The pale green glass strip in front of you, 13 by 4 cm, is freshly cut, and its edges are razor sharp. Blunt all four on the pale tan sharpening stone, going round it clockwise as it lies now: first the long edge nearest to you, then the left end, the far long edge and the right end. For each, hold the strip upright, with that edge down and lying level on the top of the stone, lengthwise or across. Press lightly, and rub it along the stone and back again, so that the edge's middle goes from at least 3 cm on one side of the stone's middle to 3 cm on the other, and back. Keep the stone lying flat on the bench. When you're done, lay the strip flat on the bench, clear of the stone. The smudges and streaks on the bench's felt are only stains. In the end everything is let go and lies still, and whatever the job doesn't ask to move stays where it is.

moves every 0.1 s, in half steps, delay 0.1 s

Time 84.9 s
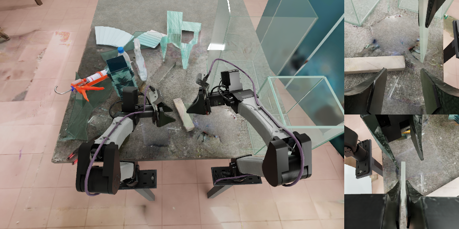C560 R509665350404528504513533593005 L495675351596518522525484404053

R500434518469528531496 L499448450449492465500
R502430518473526533496 L499446454451494465500
R502428518472526535496 L497448453451496465500
R504426517474524538496 L496446455453496465500
R504422517474524538496 L494448455453498465500
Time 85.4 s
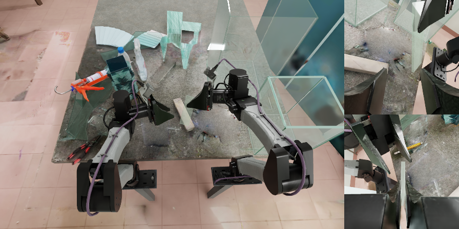C560 R510658352403517515522557579005 L493666348595508531532458415053

R506420519476524540496 L495448453453498465500
R506418519476524542496 L494448455451498463500
R508418519476522544496 L494450455451500463500
R510416519475522546496 L494450457452500461500
R512414519475520548496 L492448461452500461500
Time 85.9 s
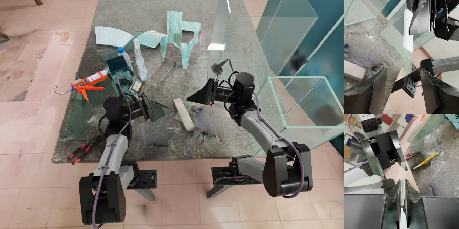C560 R510648354403501525516581556005 L490652345592495540525430433053

R512418519475518548496 L492446461452502459500
R512434517482516540496 L497458470457502466500
R511446513491514531496 L502472476465502472500
R511458509498512524496 L506486482472502479500
R511466509502512518496 L507492487477502484500
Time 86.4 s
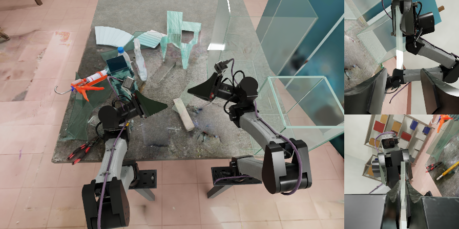C560 R510639357406488531502592539005 L489641341589486544511414450053

R509474509504512517496 L507498489481502488500
R509480509507512513496 L513502493487502493500
R509482507509512511496 L517504496490502495500
R509484507509510509496 L518508498490504497500
R509486507509510509496 L514508497492502497500
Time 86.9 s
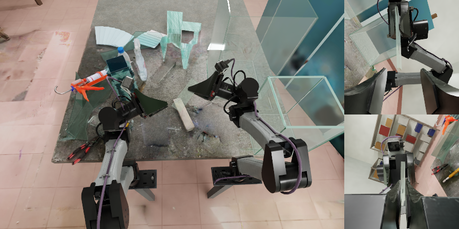C560 R510636357406486532498593536005 L490639341588484545506410456053

R509486507509510507496 L508508497494502499500
R510486505511510507496 L507508495
R510486505511510507496 L507508493
R510486505511510507496 L507506493
R510486505511510507496 L507506493
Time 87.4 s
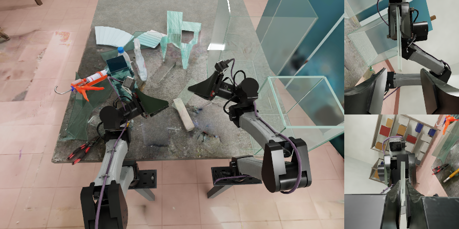C560 R510636357406486532498594535005 L490639342587484546505409458053

R510486505511510507496 L507506493
R510486505511510507496 L509506493
R508486505511510507496 L507506493
R506484503512508505496 L507506493
R504486500510504503496 L509506491
R502488498508502503496 L509506491
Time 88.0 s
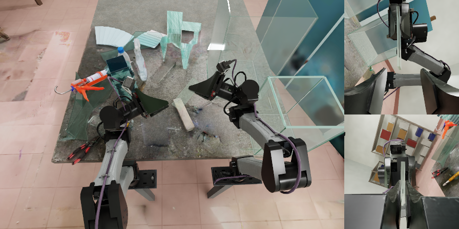C560 R511636358408483535497593537005 L490639342587484546505409459053

R502488498508502503496 L509506491
R502488498508502503496 L507506491
R502490498508502501496 L507506491
R502490498508502501496 L507504493
R500492498506502501496 L507506493
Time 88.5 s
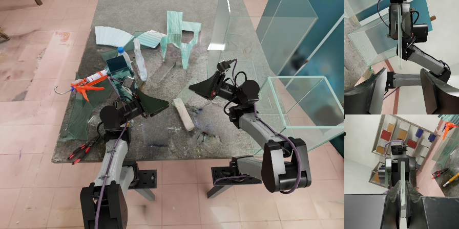C560 R511636358408483536497593537005 L490639342587484546505409459053

R500492498508502501496 L507506493
R500492498508502501496 L505504492
R500492498508502501496 L505504492
R500492496506502501496 L505504492
R500492496506502501496 L505504492
R500492496506502501496 L505504492
R500492496506502501496 L505504492
R500492496506502501496 L505504494
R500492496506500501496 L502504496
R500494496506500501496 L502504498
R500494496 L502504498
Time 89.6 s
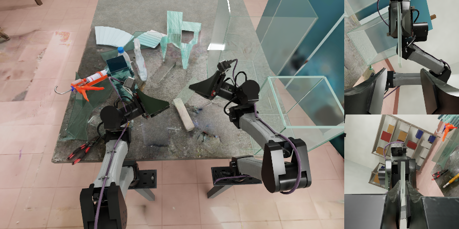C560 R511635358409482536497593537005 L491639341588484546505409459053

R500494496 L502504498
R500494496 L506506501498502500500
R500494496 L512508503494500497500
R500494496 L523506510494500497500
R500494496 L532506521492498497500
R500496496 L539502530494496497500
R500498496 L539496536496494500500
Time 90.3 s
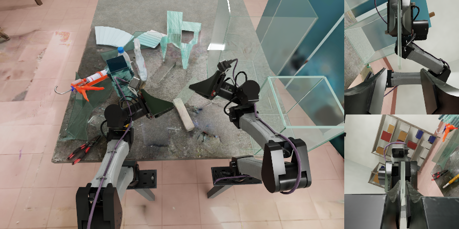C560 R511635358409482536497592539005 L496639341589484543503408460053

L529498537498492500500
L521502534498492500500
L519504532498492500500
L518498524
L516494522
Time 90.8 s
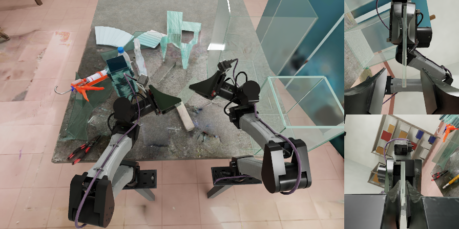C560 R511635358409481536497592539005 L502639345588485544503407462053

L510496517
L511498515
L513498515
L513498513
L509500513
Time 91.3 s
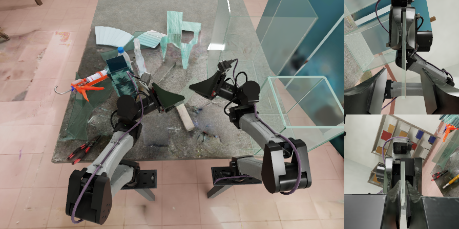C560 R511635358409481536497592539005 L504639347588484545503408462053

L503500508
L499500506500500500487
L496500504500500500487
L498500504500500500460
L498500502500500500460
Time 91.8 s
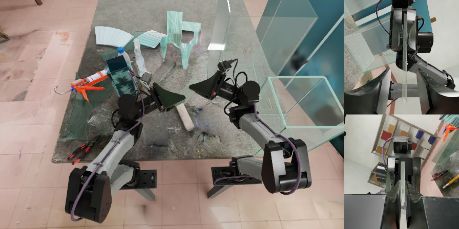C560 R511635358409481536497592539005 L505639348587485546504407462041

L498500502500502500473
L498500502
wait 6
R500498500500500500514
R500498500500500500512
R498498500500500500509
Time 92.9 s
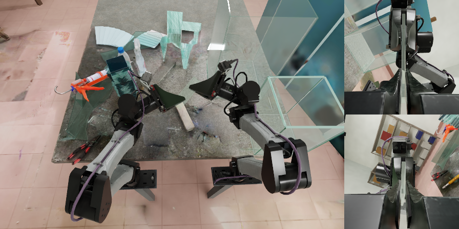C560 R511635358409481536497592539011 L505639348588485546504408462005

hold
L498496500
hold
R498500502500500500514
R500500502500500500514 L500496500
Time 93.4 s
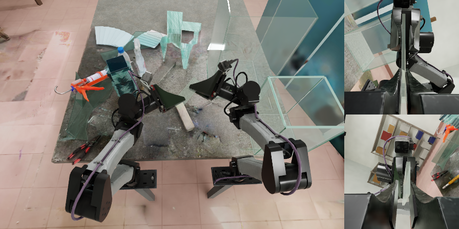C560 R511635358409481536497592540018 L505639348588485545503407463005

R500500502500500500509
hold
hold
hold
R521506492498500500524
R542510484498500500524
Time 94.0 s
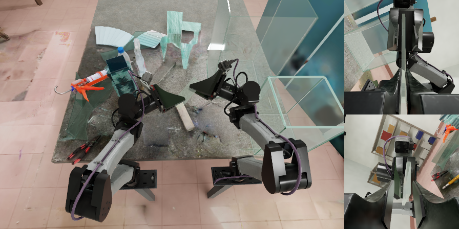C560 R511635358409481536497591540034 L505639348588485545503407463005

R561518474498498500515 L500506500508500505496
R568522464 L502516502513500511496
R543520470486496501500 L503538506524502522496
R520516478478498502500 L505556513531504533496
R503518488466504503500 L505570515536504542496
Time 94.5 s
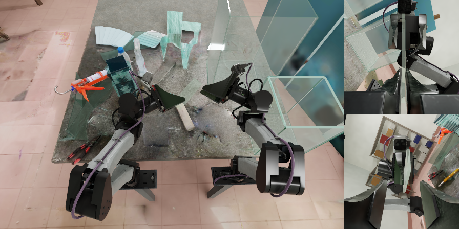C560 R523636356411480540498591541053 L505641348588486545506409460005

R502526502451512503500 L505574515538504546496
R502540516437518504500 L503578512540506546496
R505550531432524501500 L505582513539506548496
R506554537430528499500 L505586511537508548496
R504552537432528495500 L507584509539508548496
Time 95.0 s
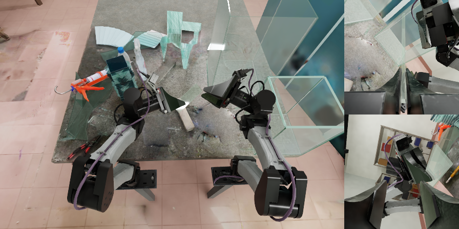C560 R523637353414488549499597522053 L506654352591501542528426439005

R505548531437528492500 L507584509539508550496
R505550527437528488500 L509584509539508550496
R506556523437526484500 L505586513539506550496
R504560519439526482500 L502588516539504550496
R505562515440524478500 L502590516539504550496
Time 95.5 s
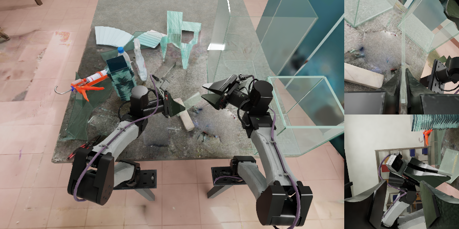C560 R524641358423509563504599490053 L507667355591516539542452423005

R507566511440524476500 L502588516539504550496
R509568511440522474500 L501590514539504550496
R509572507442522472500 L499590514539504550496
R508578503443520468500 L495590510534504546496
R508576501445518466500 L493590505528502539496
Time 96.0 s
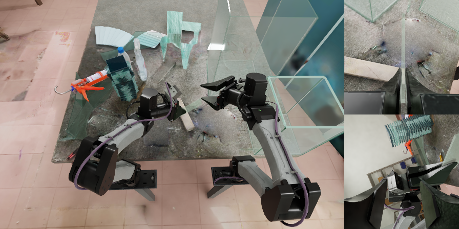C560 R524649362435538565512590459053 L509680358585530542548484414005

R510574499447518465500 L490592499517502528496
R512574499447516463500 L492590495512502517496
R515576495447516463500 L494576495509502511496
R515574493450514461500 L497558494510502505496
R515576489450514461500 L501532494510502503496
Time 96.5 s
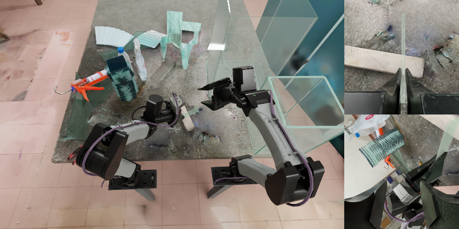C560 R525659365451567556524572435053 L508695359581539544549495413005

R515570487451512463500 L501518492510502501496
R516556485461510470500 L501512490508502501496
R516550483466508475500 L499516486506502503496
R514544481468508477500 L498520484
R510540483470506479500 L498522482
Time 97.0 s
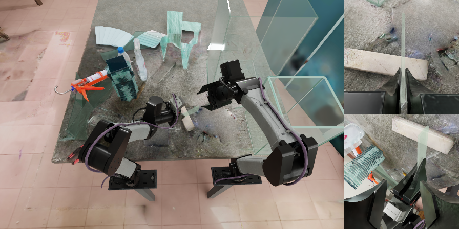C560 R526669366467584543533553422053 L508695361581536546550499413005

R508536485472506479500 L498524482499504506496
R508532483474504481500 L498524482500504504496
R508530481476504484500 L498524482
R508532481474504483500 L498524480
R508530479476504484500 L498522480
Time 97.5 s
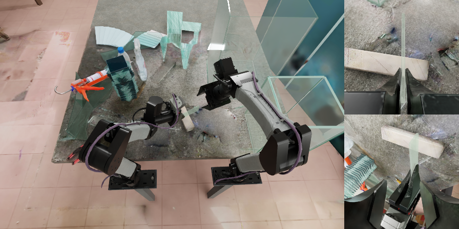C560 R527673367476590536536543417053 L508696361581536546550499413005

R506524478479504488500 L498522480
R506518478483504490500 L498522480
R506514478485504492500 L498522480
R504512478485502492500 L498522480
R504512478484502494500 L500518484
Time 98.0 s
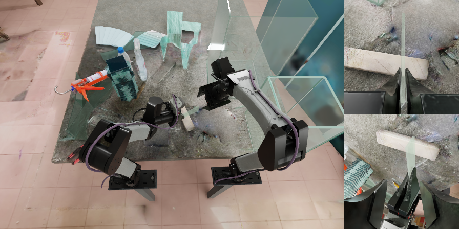C560 R527675367480592533536539415053 L508696361581536546550499413005

R504512478484502494500 L501510490
R504514478484502494500 L502504496
R504514480484502494500 L500504498
R504514480484502494500 L500504496
R504514480484502494500 L500506496
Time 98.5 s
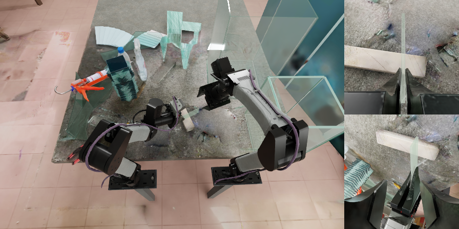C560 R527675366480592533536538415053 L508698359581537545549500413005

R504514480484502494500 L500506496
R504512480484502494500 L500504496
R504512480486502495500 L500506496
R504508482490500497500 L498506496
R503506486492500497500 L498506496
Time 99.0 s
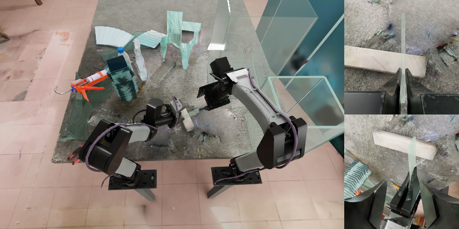C560 R527676366481593530536535414053 L508698359581537545548500413005

R501506488494500497500 L500506496
R501506488494500497500 L500504498
R501504488494500497500 L500504498
R503504488494500497500 L500504498
R503504488494500497500 L500504498
R503504488494500497500 L500504498
R503504490 L500504498
R503506490 L500504498
R503504492
R501504492
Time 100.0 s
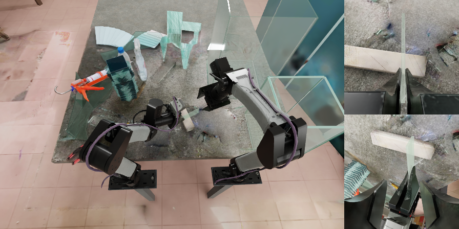C560 R527676365481594529537534414053 L508698359581538545548500412005

R501504492
R501504494
R501504494 L501522494
R501504494 L501544492
R501504494 L495556485493498505496
R501504494 L491550485491496507496
R501502494 L487520507497492506496
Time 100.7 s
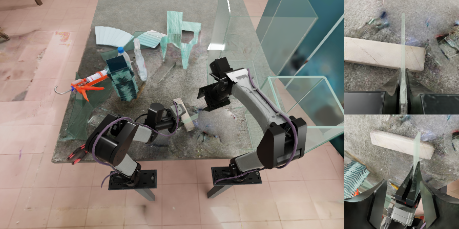C560 R527676365482594529537534413053 L508705356581540543548498412005

R502502496 L480518520499490508496
L475516534497490508496
L469514547497490508496
L466514559495490506496
L461514565495490508496
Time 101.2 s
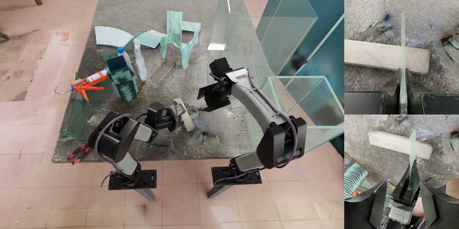C560 R527676364482594528537533413053 L507705360581538544548500412005

L464514563493492507496
L464514563493492507496
L466514559491494505496
L464516557491496505496
L466514555491496505496
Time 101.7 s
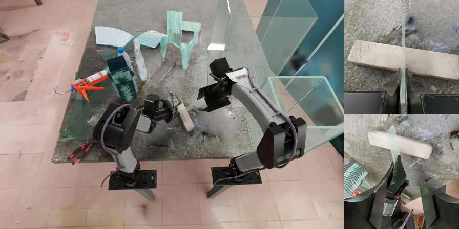C560 R527676364482594528537532413053 L503705370579538547550502414005

L467514551489498505496
L469514549489498505496
L469516549490500503496
L472516539490500503496
L475516532488500503496
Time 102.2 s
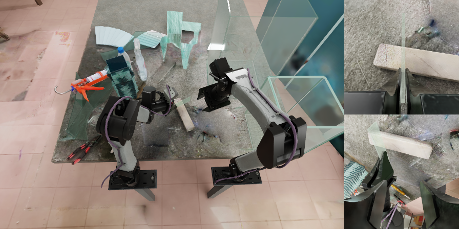C560 R527676364482594528537532413053 L499706383578538549552504414005

L488520503484502500496
L496522481480504500496
L503526466476506498496
L508530455472508497496
L512532441470510497496
L513534431468510495496
L516534417468510497496
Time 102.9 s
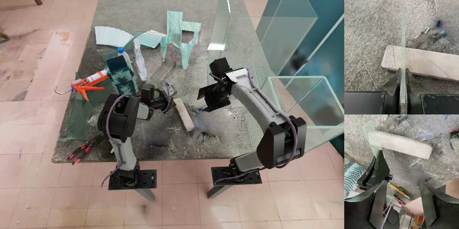C560 R527676364482594528537532413053 L498706385579538549551504414005

L521534406466510497496
L524532400466510497496
L524532402466508499496
L520532403466506499496
L517534405466504501496
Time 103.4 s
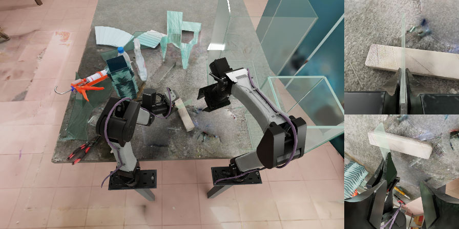C560 R527676364482594528537532413053 L500706378580537546548504413005

L515534409468502501496
L515534413470500501496
L512534415470500503496
L512532417472500503496
L510532417472500503496
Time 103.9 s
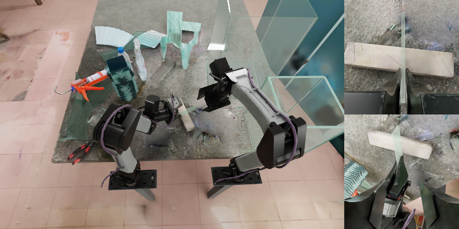C560 R527676364482594528537532413053 L505706367581538544547503412005

L508534416472500503496
L508534420472500503496
L507534424471500505496
L502534436473498505496
L500534440473498505496
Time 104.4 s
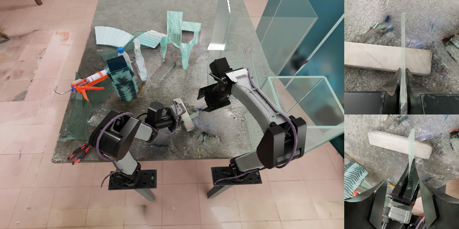C560 R527676364482594528537532413053 L508706359582538543546502411005

L498534443473498505496
L498522458480498502496
L499508474488496501496
L496508480488496501496
L496510481488496501496
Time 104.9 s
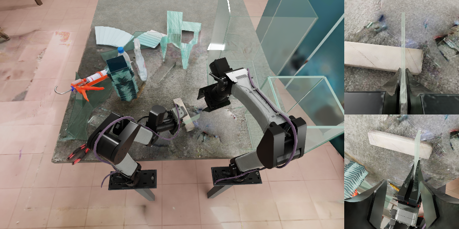C560 R527676364482594528537532413053 L509706355581538544547502412005

L496508483488498501496
L496508483488498501496
L496508483488498501496
L496510483488498501496
L496508483488498501496
L496508483488498501496
L496510483488498501496
L496508483488498501496
L496508483488498501496
L496508483488498501496
L496510483488498501496
L496508483488498501496
L495508485488498501496
L495510487488498501496
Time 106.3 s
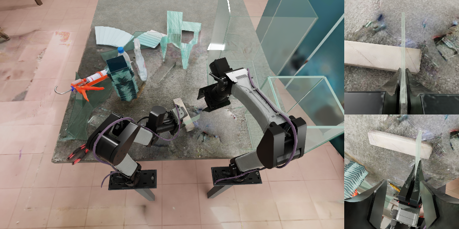C560 R527676364482594528537532413053 L510706355581538544547502412005

L495508487490498501496
L495508487490498501496
L495508487490498501496
L495508487490498501496
L495508489490500503496
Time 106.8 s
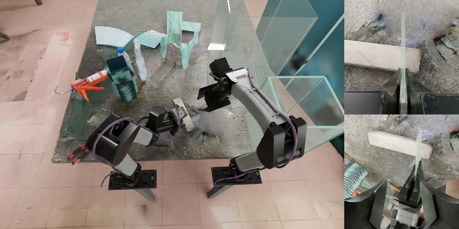C560 R527676364482594528537532413053 L509706355581538544547501412005

L495508489492500503496
L495508489492500503496
L495508489492500501496
L495508489492500501496
L496500498496498500496
L500490504500498498496
L498468504
L498446504
R494516503490500497500 L501432510504500502496
